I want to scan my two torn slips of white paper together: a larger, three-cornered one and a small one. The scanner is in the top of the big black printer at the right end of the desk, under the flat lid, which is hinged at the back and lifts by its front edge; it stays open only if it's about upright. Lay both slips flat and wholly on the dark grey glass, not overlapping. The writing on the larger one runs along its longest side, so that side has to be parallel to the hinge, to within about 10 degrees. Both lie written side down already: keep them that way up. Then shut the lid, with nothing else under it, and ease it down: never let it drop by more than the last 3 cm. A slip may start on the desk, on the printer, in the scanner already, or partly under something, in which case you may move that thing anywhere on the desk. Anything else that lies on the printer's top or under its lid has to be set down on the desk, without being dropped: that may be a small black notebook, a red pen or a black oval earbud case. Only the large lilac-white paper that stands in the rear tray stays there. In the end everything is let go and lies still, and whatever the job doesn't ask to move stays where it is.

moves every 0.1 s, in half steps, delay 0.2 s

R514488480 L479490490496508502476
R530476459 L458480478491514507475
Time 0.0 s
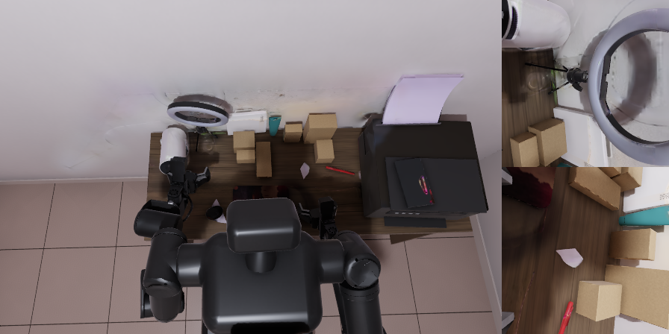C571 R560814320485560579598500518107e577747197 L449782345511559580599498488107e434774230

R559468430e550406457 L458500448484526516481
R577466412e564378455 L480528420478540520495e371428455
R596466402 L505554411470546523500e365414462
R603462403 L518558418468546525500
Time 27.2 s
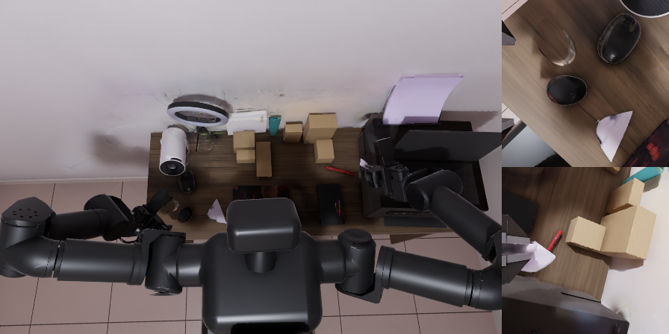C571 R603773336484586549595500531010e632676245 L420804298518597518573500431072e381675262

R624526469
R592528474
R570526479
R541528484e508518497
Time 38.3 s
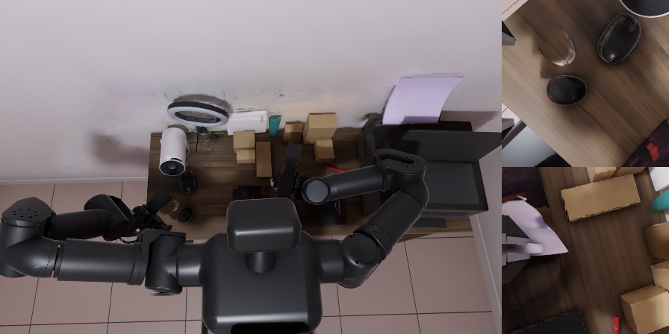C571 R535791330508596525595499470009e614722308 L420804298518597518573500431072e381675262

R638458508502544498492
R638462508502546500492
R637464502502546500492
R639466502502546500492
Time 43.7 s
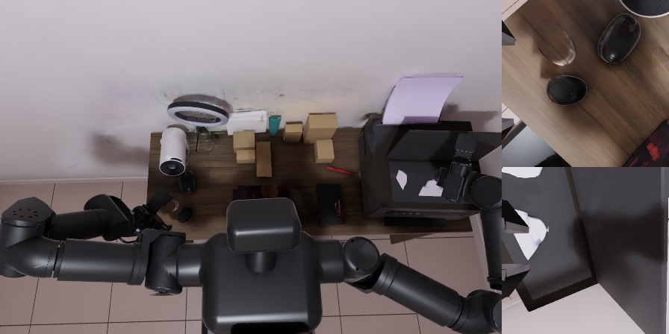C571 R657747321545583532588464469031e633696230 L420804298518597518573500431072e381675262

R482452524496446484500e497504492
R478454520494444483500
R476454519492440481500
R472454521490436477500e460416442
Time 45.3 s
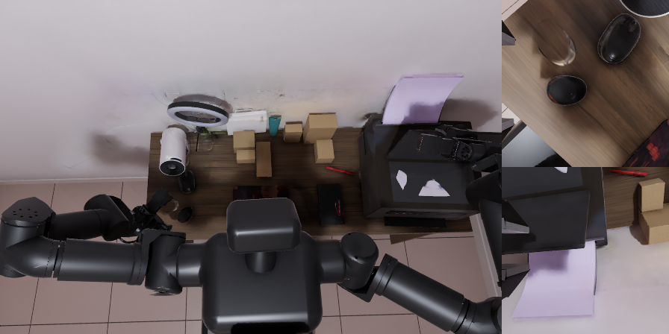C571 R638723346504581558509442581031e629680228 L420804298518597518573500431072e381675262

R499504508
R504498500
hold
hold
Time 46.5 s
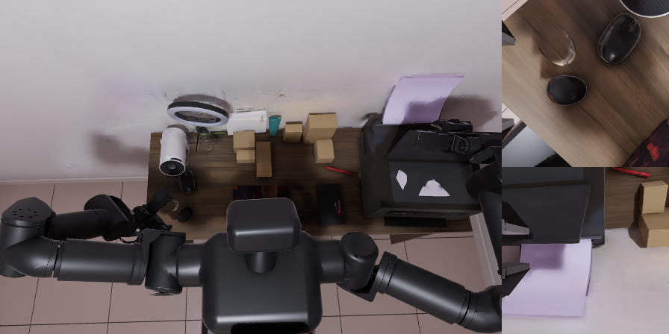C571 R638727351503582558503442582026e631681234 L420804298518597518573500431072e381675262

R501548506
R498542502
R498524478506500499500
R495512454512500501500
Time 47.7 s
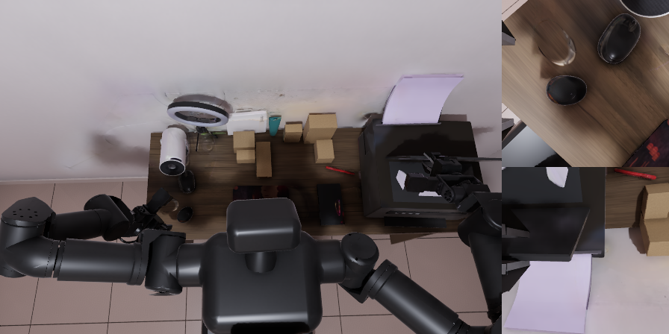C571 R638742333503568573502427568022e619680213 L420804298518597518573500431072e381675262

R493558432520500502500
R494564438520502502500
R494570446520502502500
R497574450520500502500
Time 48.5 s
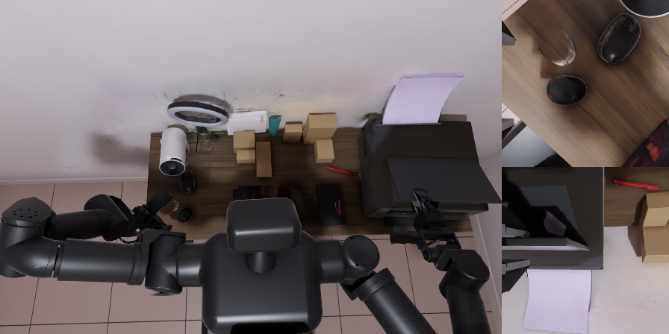C571 R636766310503544590501410544022e608692197 L420804298518597518573500431072e381675262

R498540484
R498540484
R499536488
R499534490
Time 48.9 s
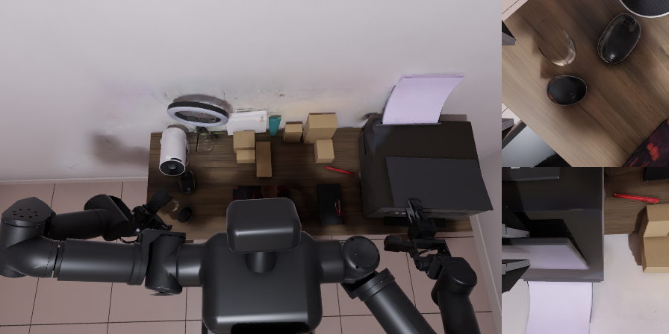C571 R636776306504542591502409542022e609697197 L420804298518597518573500431072e381675262

R500528496
R498524498
R498504484e489504491
R499488466
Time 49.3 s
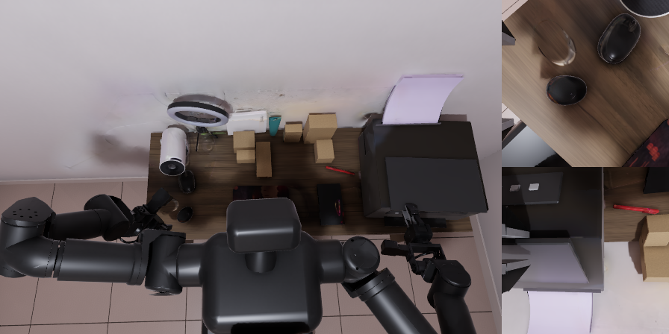C571 R636782304504542591502409542022e609700197 L420804298518597518573500431072e381675262

R503476449
R500474442
R501478450
R500484462
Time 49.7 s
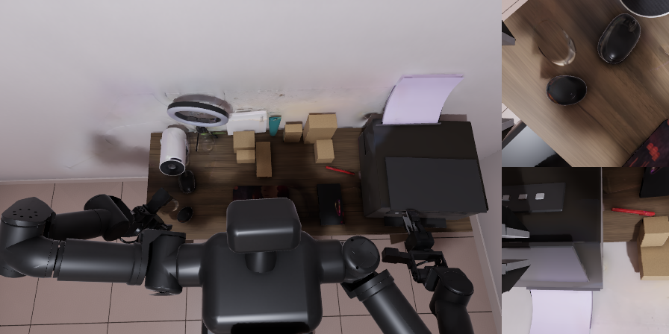C571 R635780296503541591502409541022e605698195 L420804298518597518573500431072e381675262

R500490482
R501498494
hold
hold
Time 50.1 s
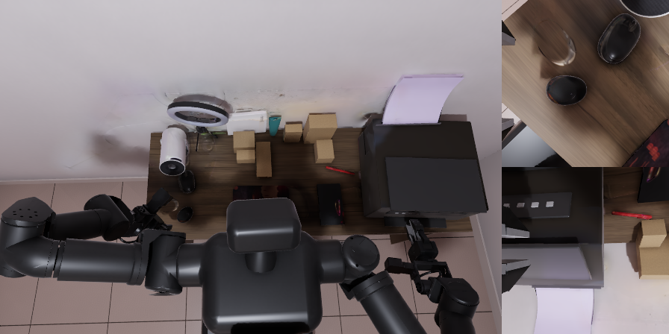C571 R635777290504542591502409542022e601693193 L420804298518597518573500431072e381675262

hold
hold
hold
hold
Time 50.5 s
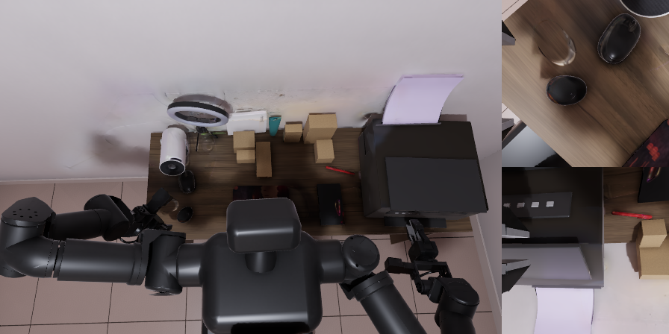C571 R635777290504542591502409542022e601693193 L420804298518597518573500431072e381675262

hold
hold
hold
hold
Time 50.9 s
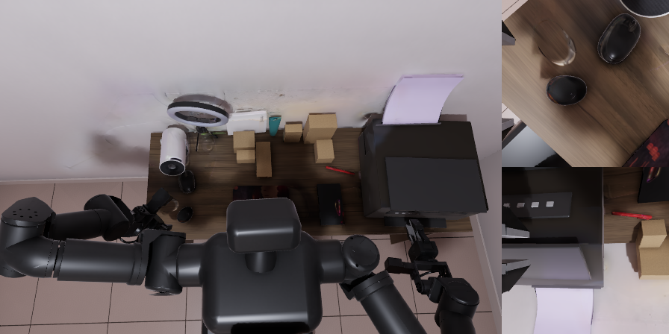C571 R635777290504542591502409542022e601693193 L420804298518597518573500431072e381675262

hold
hold
hold
hold
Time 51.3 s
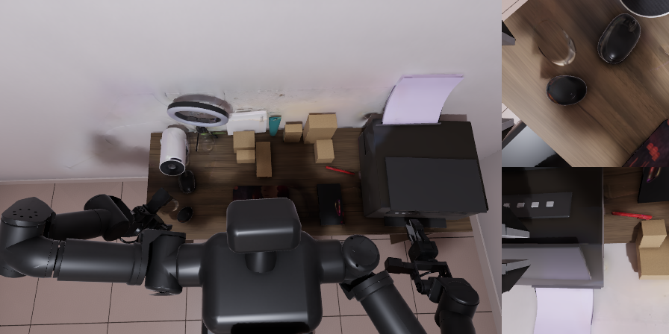C571 R635777290504542591502409542022e601693193 L420804298518597518573500431072e381675262

done
